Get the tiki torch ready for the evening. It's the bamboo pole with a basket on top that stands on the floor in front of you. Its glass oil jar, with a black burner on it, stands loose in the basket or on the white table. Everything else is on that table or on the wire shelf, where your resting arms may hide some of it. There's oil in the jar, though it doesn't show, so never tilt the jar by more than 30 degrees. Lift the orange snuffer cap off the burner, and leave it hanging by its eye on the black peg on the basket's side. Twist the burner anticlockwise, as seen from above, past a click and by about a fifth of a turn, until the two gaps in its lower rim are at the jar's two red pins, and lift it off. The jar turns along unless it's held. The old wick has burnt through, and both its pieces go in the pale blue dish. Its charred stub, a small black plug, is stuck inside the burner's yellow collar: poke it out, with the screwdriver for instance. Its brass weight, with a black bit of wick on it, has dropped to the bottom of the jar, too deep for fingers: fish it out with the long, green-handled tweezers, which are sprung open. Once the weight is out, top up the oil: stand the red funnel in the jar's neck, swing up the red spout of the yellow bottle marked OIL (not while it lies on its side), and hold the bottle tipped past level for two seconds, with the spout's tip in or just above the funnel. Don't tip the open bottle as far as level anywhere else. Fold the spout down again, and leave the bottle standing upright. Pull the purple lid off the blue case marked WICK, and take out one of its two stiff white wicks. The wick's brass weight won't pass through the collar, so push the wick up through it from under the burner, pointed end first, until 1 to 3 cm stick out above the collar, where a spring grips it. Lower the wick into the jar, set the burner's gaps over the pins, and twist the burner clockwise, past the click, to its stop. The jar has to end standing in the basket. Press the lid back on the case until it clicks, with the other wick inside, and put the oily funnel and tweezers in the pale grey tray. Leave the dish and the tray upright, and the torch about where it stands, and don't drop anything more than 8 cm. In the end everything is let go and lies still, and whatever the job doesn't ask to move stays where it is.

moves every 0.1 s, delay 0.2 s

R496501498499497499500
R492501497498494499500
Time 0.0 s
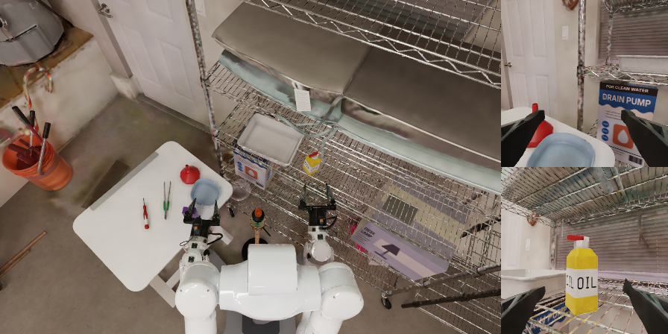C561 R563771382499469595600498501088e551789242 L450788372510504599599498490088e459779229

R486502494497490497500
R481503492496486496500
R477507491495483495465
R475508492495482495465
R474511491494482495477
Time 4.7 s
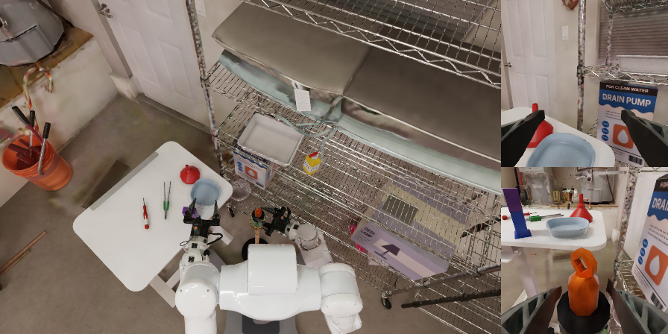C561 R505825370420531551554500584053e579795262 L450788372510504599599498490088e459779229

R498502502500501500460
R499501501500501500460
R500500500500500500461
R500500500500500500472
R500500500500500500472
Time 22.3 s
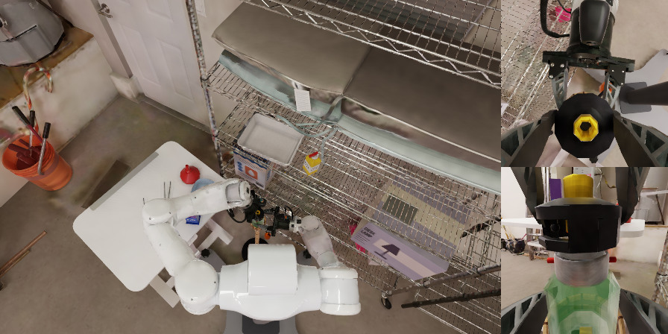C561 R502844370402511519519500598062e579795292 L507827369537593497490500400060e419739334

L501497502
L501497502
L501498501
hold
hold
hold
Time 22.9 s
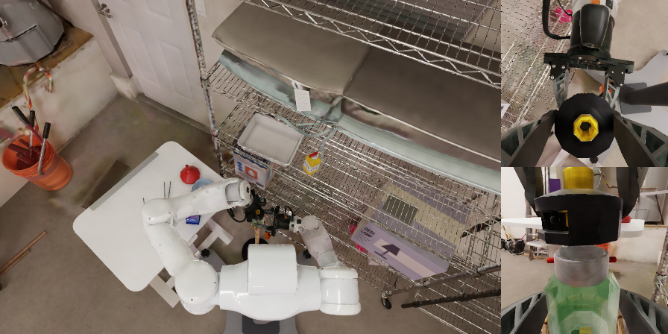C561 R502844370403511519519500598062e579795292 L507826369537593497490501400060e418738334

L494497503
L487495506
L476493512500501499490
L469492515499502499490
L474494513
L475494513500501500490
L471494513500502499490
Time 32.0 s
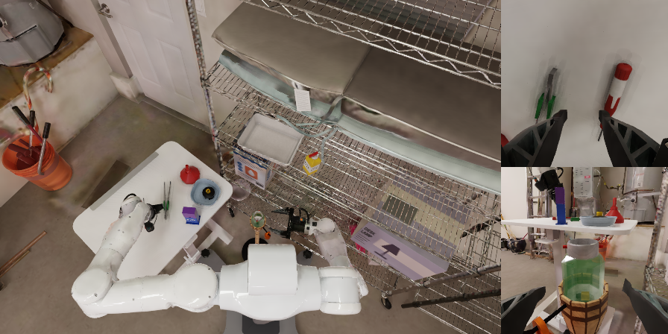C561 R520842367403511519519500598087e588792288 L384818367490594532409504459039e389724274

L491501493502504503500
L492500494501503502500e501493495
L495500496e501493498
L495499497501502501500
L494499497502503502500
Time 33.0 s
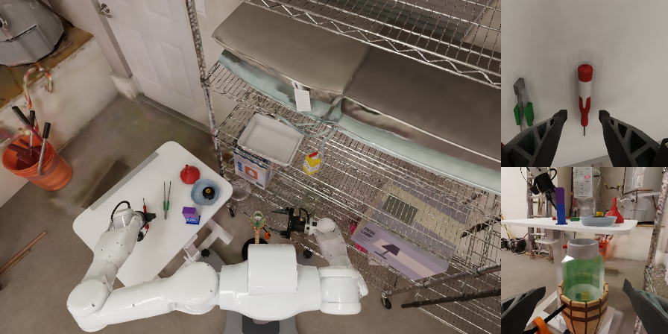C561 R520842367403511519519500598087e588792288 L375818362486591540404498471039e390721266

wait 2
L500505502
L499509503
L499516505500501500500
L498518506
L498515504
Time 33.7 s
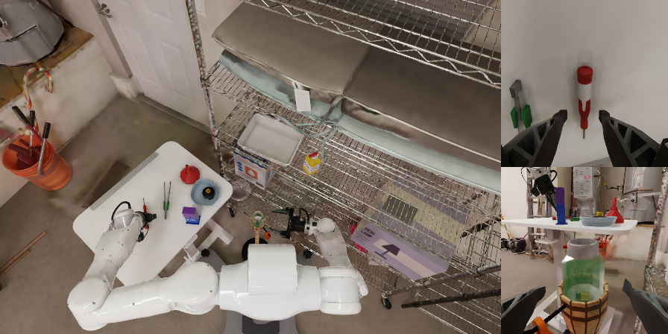C561 R520842367403511519519500598087e588792288 L375819362486591540404498471039e390722267

L498511504
L498510504
L499509504
L499508503
L500507503
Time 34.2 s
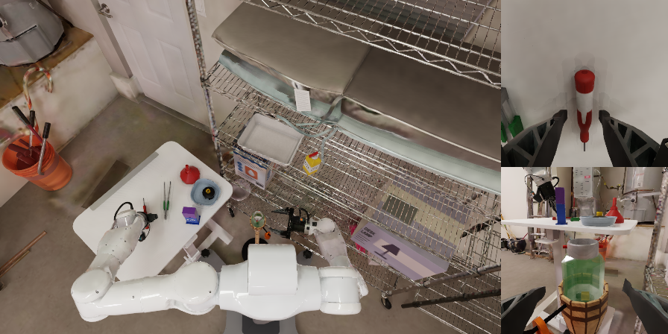C561 R520842367403511519519500598087e588792288 L374827365486590540404497472039e389723273

L500507503
L499507504
L499505503
L500503501500500499460
L501501500500500499460
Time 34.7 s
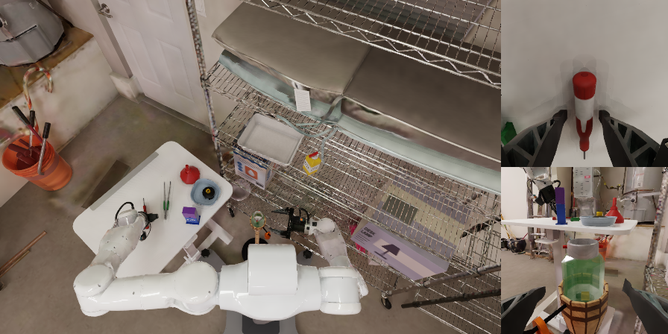C561 R520842367403511519519500598087e588792288 L373830366486591540404497472039e389724276

L500500501499500500474
L500500501500500500482
L500500501500500500482
L500500500500500500482
hold
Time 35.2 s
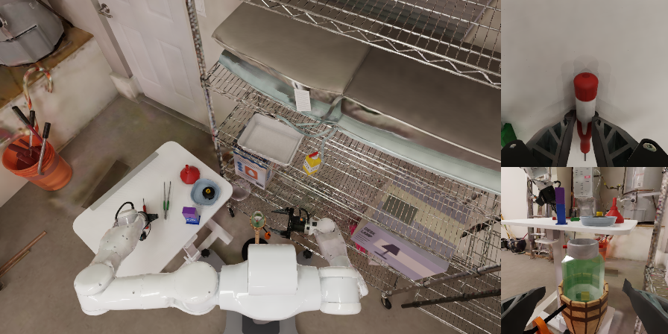C561 R520842367403511519519500598087e588792288 L373831366486591540404498472018e389724276

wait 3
L501494500
L501488501
L505480505500497497490
L509477507499495494490
L516481510498492491490
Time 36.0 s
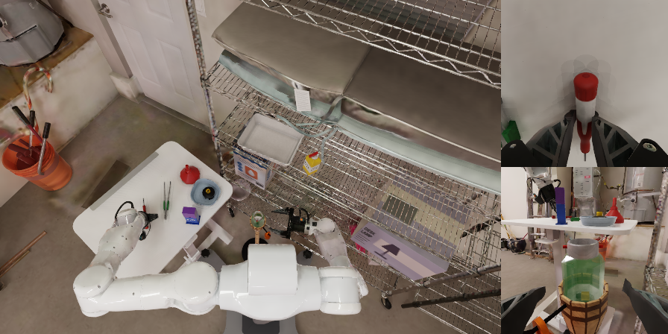C561 R520842367403511519519500598087e588792288 L374828366487591538404498472018e389724276

L520487512497489489490
L524490514496489487490
L523491514496489487490
L522490514496488487490
L523488514495488487490
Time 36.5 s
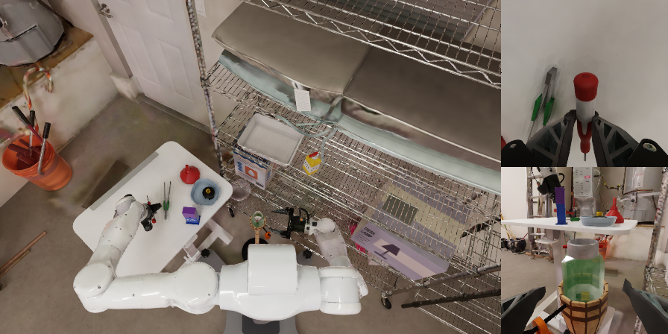C561 R520842367403511519519500598087e588792288 L383822369498595531410512457018e389724278

L522485515495489487490
L522484515495489487490
L522483514495489487490
L522482514494489486490
L522482514494489486490
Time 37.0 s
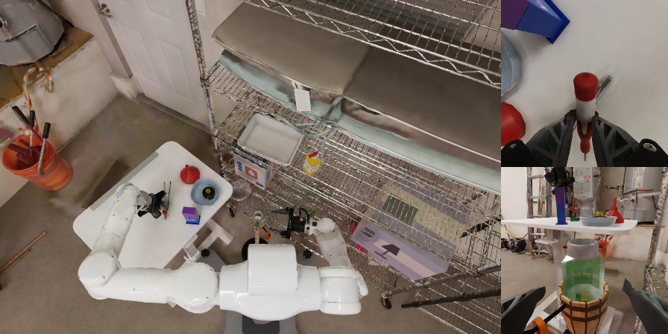C561 R520842367403511519519500598087e588792288 L395816374516596522427527437018e389725286

L521483514494489487490
L521484513493489487490
L521484514493490486490
L522484514493490486490
L521484513493489487490e504506513
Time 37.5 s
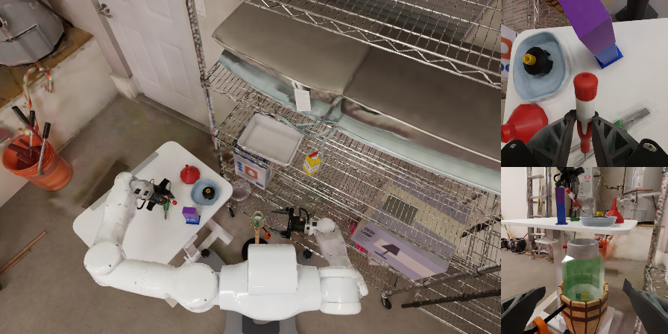C561 R520842367403511519519500598087e588792288 L409807380539591514451534420018e391726295

L522483512493489487490e504507511
L523485511493489486490
L524486511492490486490
L524487511492490486490
L524488511492490486490
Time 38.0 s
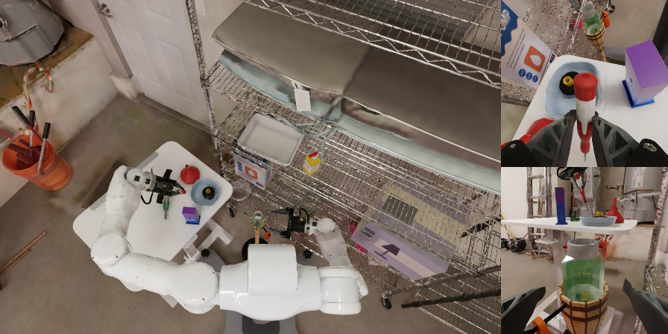C561 R520842367403511519519500598087e588792288 L422799386559580512476531408018e393728302

L523489510492490486490
L524492510492490487490
L525494509492490487490
L524495509493490487490
L521497508494491488490
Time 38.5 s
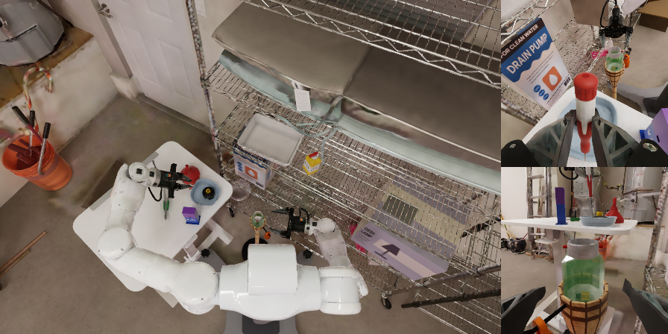C561 R520842367403511519519500598087e588792288 L435793392575565513500520402018e395730307

L516499506495494491490
L514500504495495493490
L511499505496495494490
L510500503497496495490
L509500503498497496490
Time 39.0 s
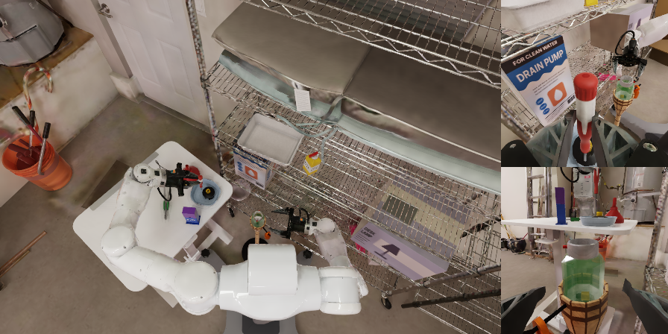C561 R520842367403511519519500598087e588792288 L443791395583552518516509402018e396732308

L508499503498498496490
L507499503498497496490
L507500503497497496490
L506500502497498497490
L503500501
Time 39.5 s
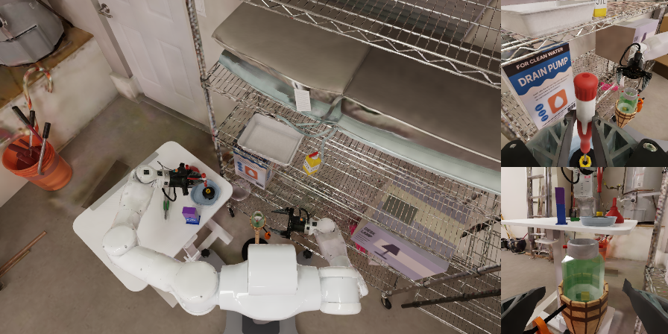C561 R520842367403511519519500598087e588792288 L448791396586546521522503402018e397733309

hold
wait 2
L499501501
L499503501
L498507501500499500490
L498509501
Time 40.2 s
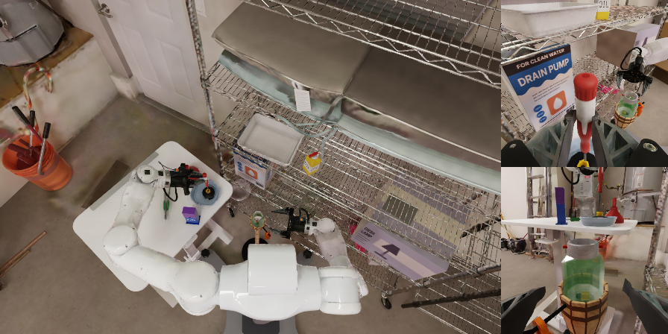C561 R520842367403511519519500598087e588792288 L448791397587545521523501403018e397734309

L498511501
L500513501
L500514501
L500514500
L499514500
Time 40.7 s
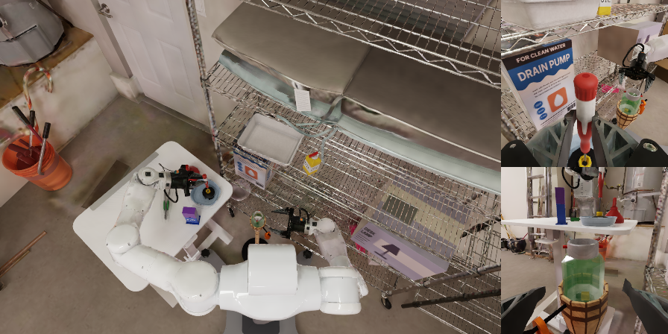C561 R520842367403511519519500598087e588792288 L448796397587545522524501403018e398736310

L499514500
L499512499
L499510499
L500499500
L500491500
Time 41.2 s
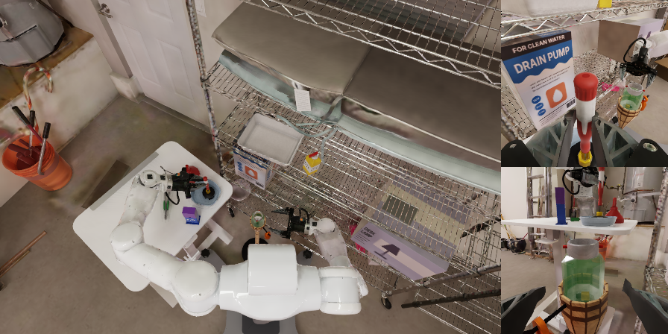C561 R520842367403511519519500598087e588792288 L448802398587545522524501403018e399738312

L500479500
L500472500
L501475501
L501482500
L500491499
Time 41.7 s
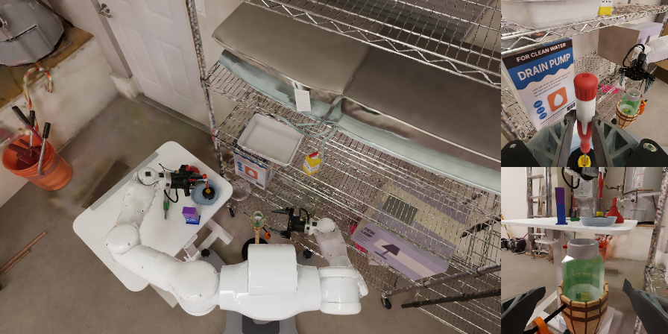C561 R520842367403511519519500598087e588792288 L448794398587545522524501403018e398735310

L499496500
hold
hold
L495500498502502502490
L490501496503503505490
L482502492505506509490
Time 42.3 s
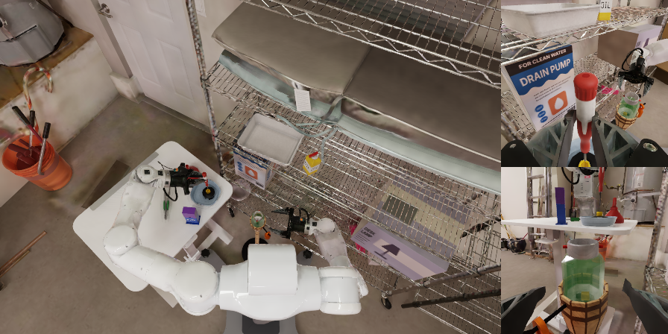C561 R520842367403511519519500598087e588792288 L448791397587545521523501403018e397734309

L476502488507509512490
L472503488508510514490
L470504488508510514490
L471506487508510514490
L470507487508510515490
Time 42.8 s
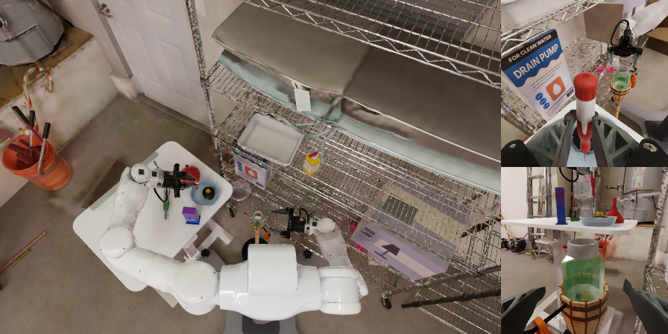C561 R520842367403511519519500598087e588792288 L438793392579559515507516402018e395731307

L472509487507511515490
L473510488507511515490
L474512489507511515490
L474513490508510514490
L475514490508510514490
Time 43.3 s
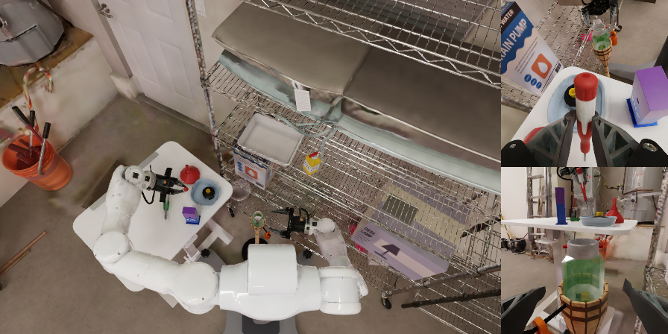C561 R520842367403511519519500598087e588792288 L424797387565575511485527405018e394729303

L475514489507511515490
L477514490507511515490
L477515491507511515490
L477516489507511515490
L479517488507511515490
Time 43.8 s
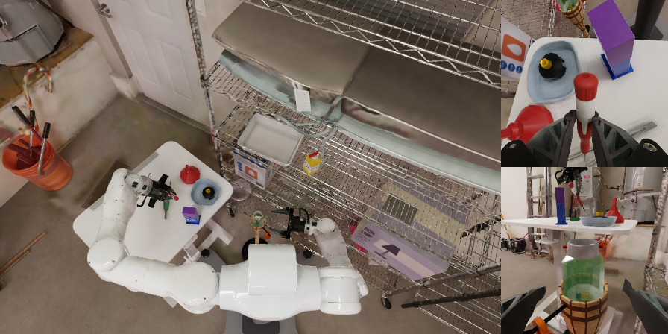C561 R520842367403511519519500598087e588792288 L409805382543590513456533416018e392727297

L479518487506510515490
L480518487506511514490
L480518487506511514490
L480518486506511514490
L480517486506512514490
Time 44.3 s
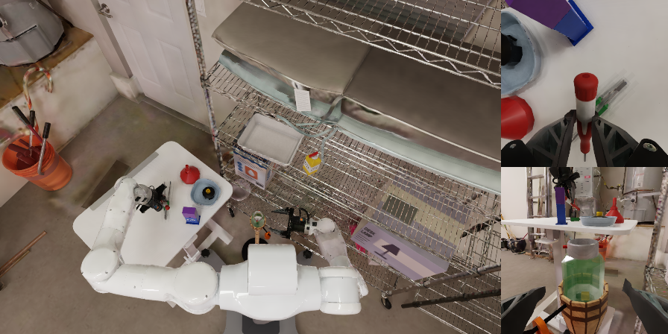C561 R520842367403511519519500598087e588792288 L397813377520596519433528432018e390726289

L478515485506512514490
L477513486506512514490
L477511486506513513490
L477510486506513513490
L476509486505512512490
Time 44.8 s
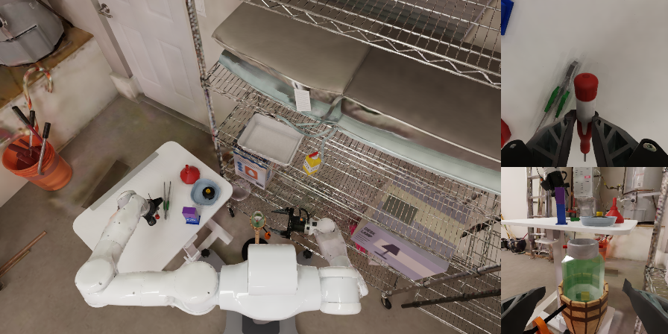C561 R520842367403511519519500598087e588792288 L386819372501596529416516449018e389724281

L486506491503508507490
L489507493502506505490
L489510494502507506490
L489510492501505505490
L493510495501502502490
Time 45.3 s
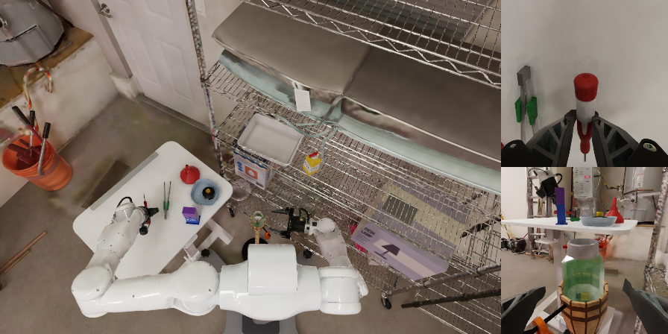C561 R520842367403511519519500598087e588792288 L376823368490592539405504469018e389723275

L496510497
L498511497499501501490
L499509498
L499507498
L499508498
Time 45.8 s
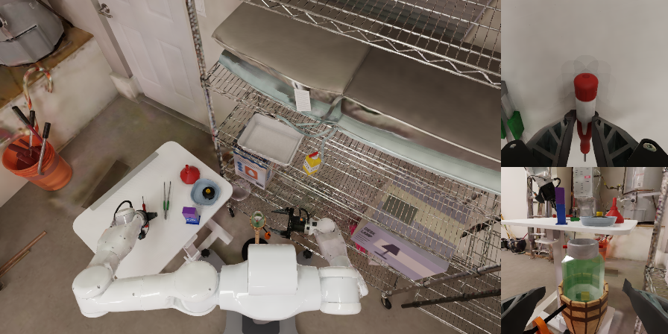C561 R520842367403511519519500598087e588792288 L374827367489591541404501472018e389723275

L500509499
L500508498
L500504499500500500518
L500502499500500500518
L501502499500500500515
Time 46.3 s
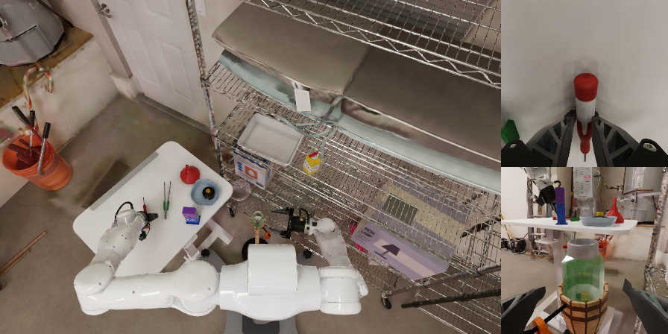C561 R520842367403511519519500598087e588792288 L373830367488591541404500472019e389724277

L501502498
L501502498
hold
hold
hold
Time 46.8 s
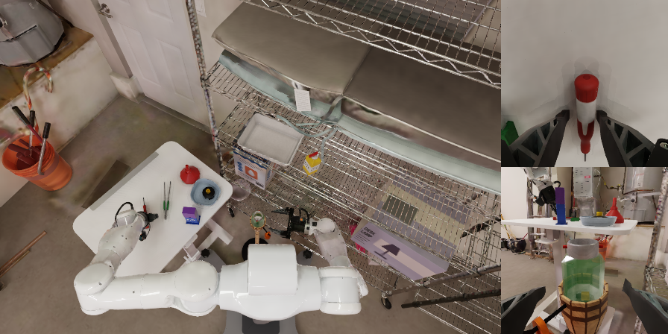C561 R520842367403511519519500598087e588792288 L373831366488590541404500472034e389723276

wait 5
L501492496
L502484493
L503474492502499499500
L506470493503497496500
L509475495506494492500
L510481499508492490500
L511488501508491488500
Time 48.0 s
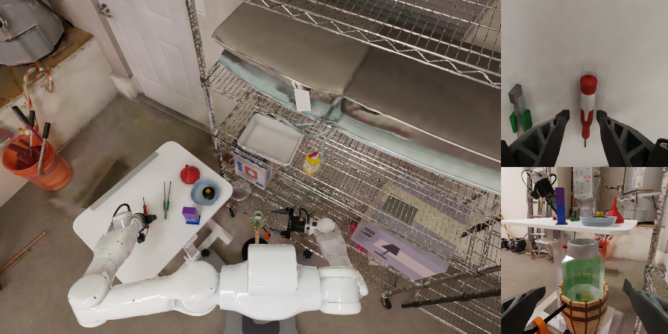C561 R520842367403511519519500598087e588792288 L376822362491590542405505469034e390720268

L511492502509490486500
L511494502509489486500
L509496502508489486500
L510497504508489486508
L508497503508489486508
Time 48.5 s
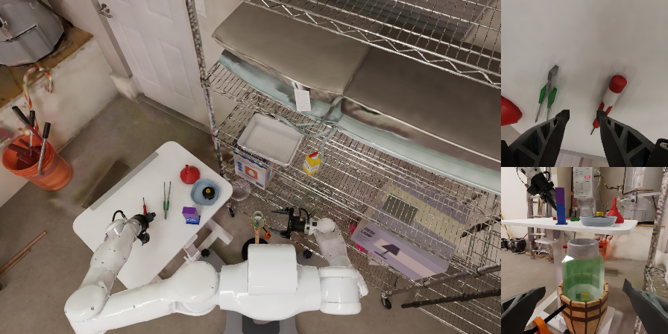C561 R520842367403511519519500598087e588792288 L381817362502584553415529457034e391719262

L507499502507489486505e500496500
L506500503506489486500e500496503
L505502503505489486500
L504502504505489486500
L502503504504488486500
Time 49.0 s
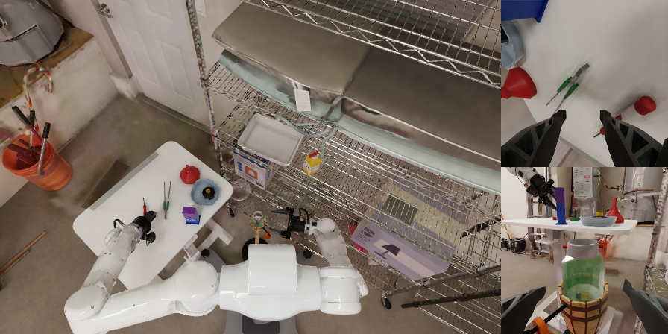C561 R520842367403511519519500598087e588792288 L386816364511575565436556447042e391718261

L502501506504488486500
L502500506503488486500
L500499506503488486500
L500498507502488486500
L499498507501488485500
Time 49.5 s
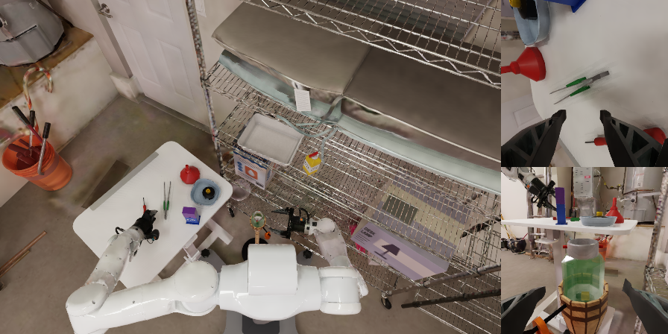C561 R520842367403511519519500598087e588792288 L388818366514567573466572440042e391719262

L500497508501488485500
L499497507501488486500
L500497507500488486500
L499497507499488486500
L500496507500488485500
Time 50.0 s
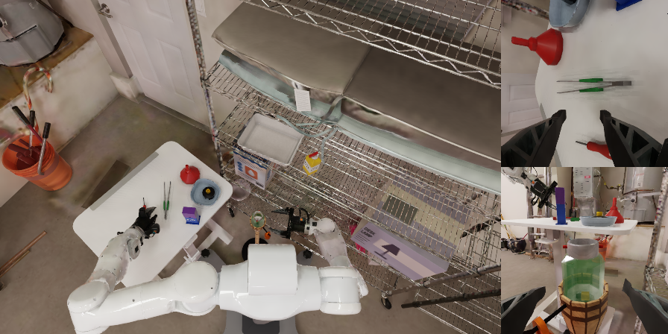C561 R520842367403511519519500598087e588792288 L387817369514562577504578437042e390720264

L500496507500488485500
L501498506500488486500
L501498506500487486500
L502499505500487485500
L503498505500488486500e499497506
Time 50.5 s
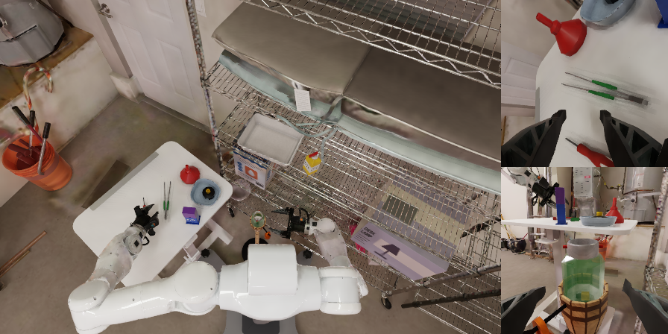C561 R520842367403511519519500598087e588792288 L387816372512559580539571441042e390721265

L504499504500488486500e499497505
L504500504500488486500
L504501503500487486500
L505501503500487486500
L506501502501487486500
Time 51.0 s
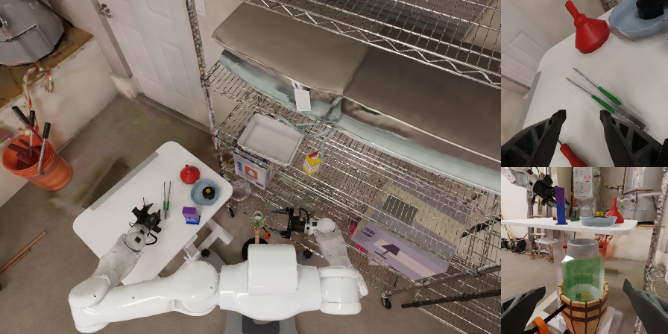C561 R520842367403511519519500598087e588792288 L388816373509557582568556453042e390721266

L506501501501487487500
L507503500500487487500
L507503501500486487500
L507504500500486487500
L508505500500487487500
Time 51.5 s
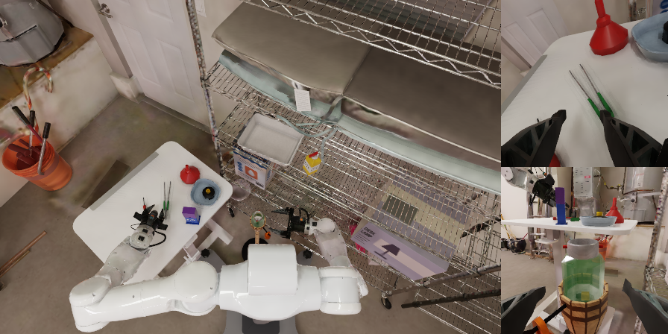C561 R520842367403511519519500598087e588792288 L391817373503556583588538471042e390721267

L507505499501487487500
L507504500501488489500
L505503500500492492500
L505502501501493492500
L504503500501491492500
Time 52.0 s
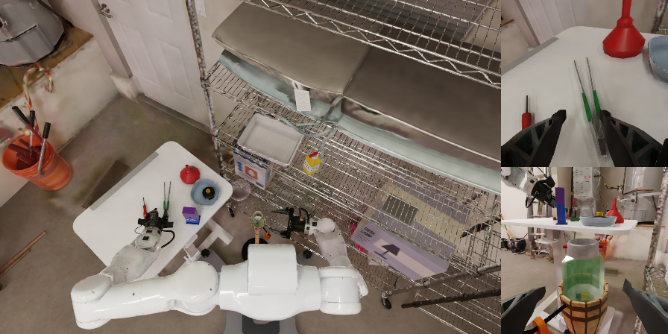C561 R520842367403511519519500598087e588792288 L394821372495557582599516495042e390722269

L504503500500493493500
L504501501500495495500
L503500501501495495500
L503500501501497497500
hold
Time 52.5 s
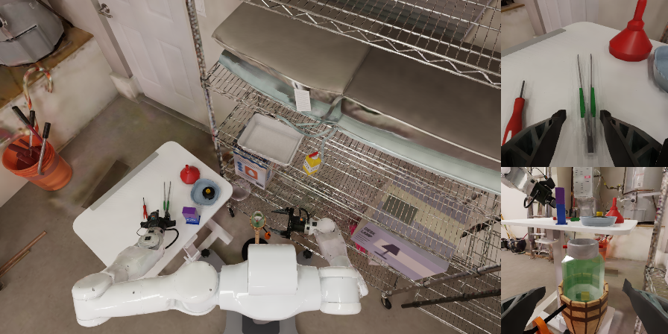C561 R520842367403511519519500598087e588792288 L395823372492558581600504507042e389723270

L500498502
L500498502
L499498502
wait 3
L499502504
L499505508
L499509513
L498511515
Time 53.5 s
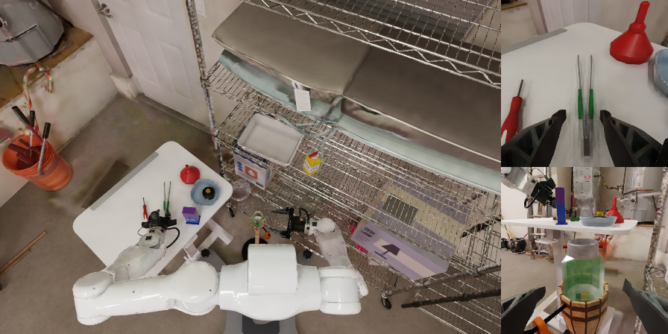C561 R520842367403511519519500598087e588792288 L396823373492558581600502509042e389724272

L499509512
L499507509
L498507508
L498507507
L499506505
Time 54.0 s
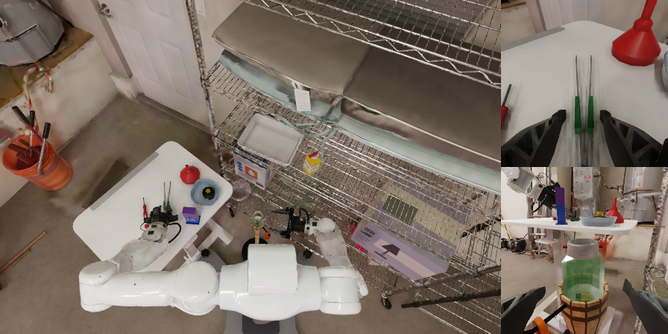C561 R520842367403511519519500598087e588792288 L396827379492557581600502509042e389726280

L500506504
L500506504
L499506504
L499506502
L500504500499500500460
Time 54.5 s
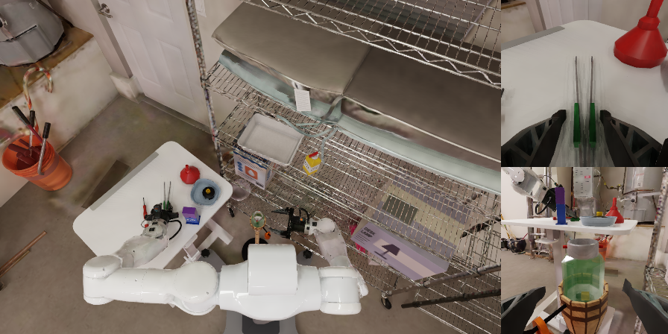C561 R520842367403511519519500598087e588792288 L395829383491557582600502509042e389728284

L500503498499500500460
L500502498499500500471
L500501499500500500486
L500501499500500500486
L500501499500500500486
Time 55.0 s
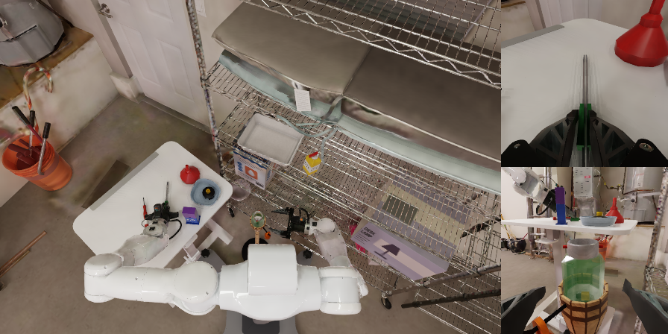C561 R520842367403511519519500598087e588792288 L395830383491558581600502509015e389728285

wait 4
L500494500
L501486500
L502470505500504502490
L504457512501508503490
L508449517502512504490
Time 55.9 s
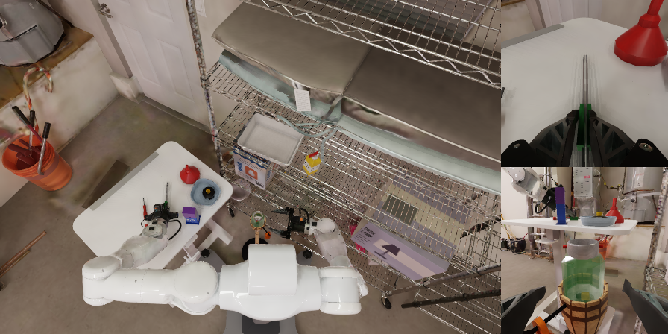C561 R520842367403511519519500598087e588792288 L395827382492559580600503508014e389727282

L512448520501515506490
L515451521502517507490
L518455521502517507490
L521464517502517508490
L525468516503517509490
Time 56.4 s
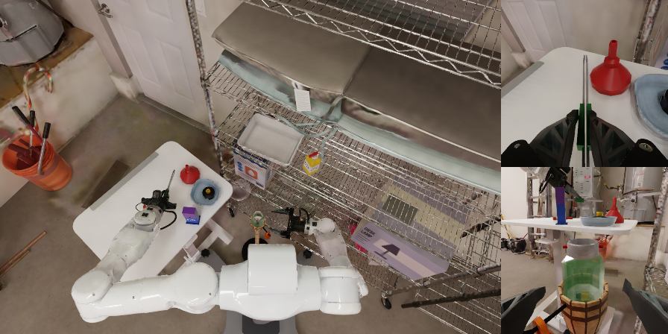C561 R520842367403511519519500598087e588792288 L401806390507560580598513482014e389724272

L527478511503517509490
L530481510503517509490
L531487507503517510490
L532489507503517510490
L533493504503516510490
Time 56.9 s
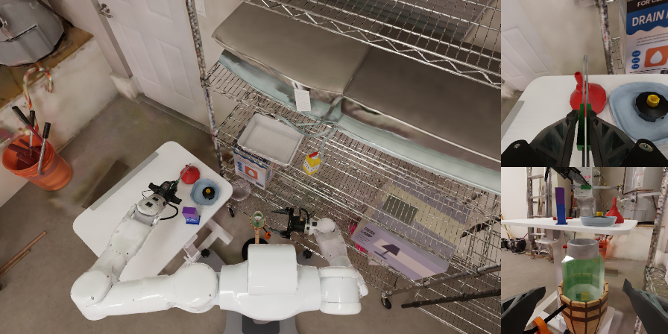C561 R520842367403511519519500598087e588792288 L415795395521560577584529454014e389724273

L533493504503516511490
L533495501503516511490
L532495501503516511490
L532497499503516511490
L532496499504516512490
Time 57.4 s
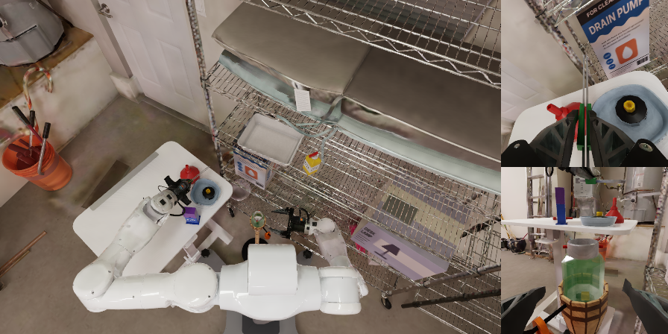C561 R520842367403511519519500598087e588792288 L431794395531562572560546435014e389724278

L531496498503516512490
L531495497503516512490
L529495497504515512490
L529495495504515512490
L528495495503515512490
